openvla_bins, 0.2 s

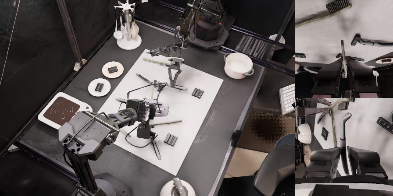R 101 -56 1136, -19 98 9, 1 -9 100, 10. L 16 21 1103, 12 -13 98, -98 -14 11, 3. Camera 989, 0 -56 -83

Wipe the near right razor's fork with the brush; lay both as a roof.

128 128 128 128 128 128 0 125 137 125 126 127 129 0
